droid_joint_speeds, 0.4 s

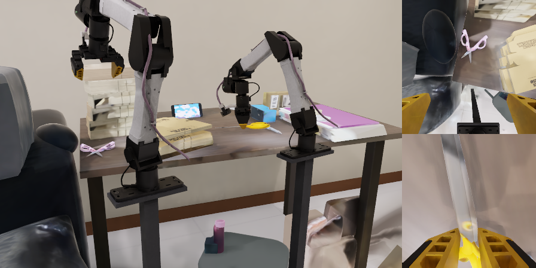R joints 7 111 76 -60 1 -44, 330 -270 35, -7 -1 -100, 78 -62 -5, 20. L joints 14 76 97 -84 7 12, 270 356 303, 47 0 -89, 0 -100 0, 94. Camera -859 632 433, 83 -48 -28, -50 -86 -1

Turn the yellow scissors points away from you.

[-0.05, -0.03, -0.04, 0.01, 0.01, 0.65, 1.00, 0.00, 0.00, 0.00, 0.00, 0.00, 0.00, 0.00]
